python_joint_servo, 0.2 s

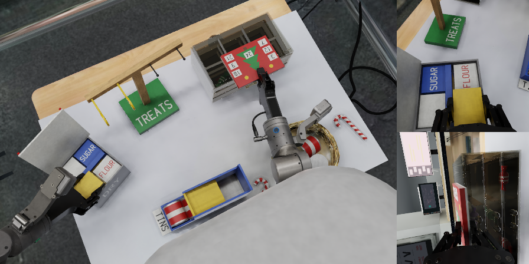R joints -14 14 -22 -70 121 -25 33, 417 -285 108, 95 -25 -17, -17 4 -98, 13. L joints -1 60 40 -91 -27 3 -34, 343 202 119, 32 -66 -68, -90 -44 0, 45. Camera 123 31 1012, 24 -12 -96, -44 -90 0
right.servo_j([-0.246, 0.245, -0.389, -1.220, 2.119, -0.432, 0.570])
right.gripper.move(0.013)
left.servo_j([-0.018, 1.046, 0.697, -1.595, -0.473, 0.057, -0.587])
left.gripper.move(0.045)

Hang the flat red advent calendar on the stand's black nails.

right.servo_j([-0.300, 0.278, -0.388, -1.344, 2.108, -0.472, 0.509])
right.gripper.move(0.006)
left.gripper.move(0.060)
